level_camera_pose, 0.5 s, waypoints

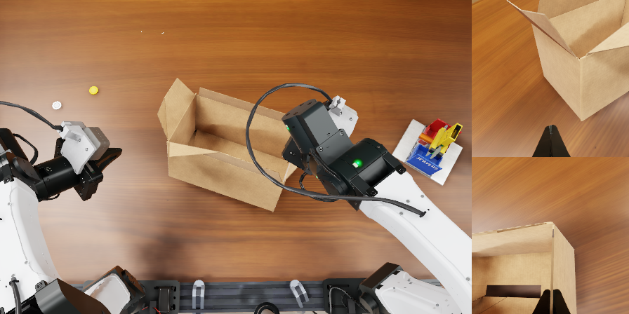R 135 717 248, -5 88 48, 86 28 -43, 3. L -222 706 229, 66 54 52, 63 -1 -78, 0. Camera 896, 0 95 30, 100 0 0
R534679312495588548586528457003 L444676307566554552563499422000

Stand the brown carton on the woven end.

R538683312497575566596521480000
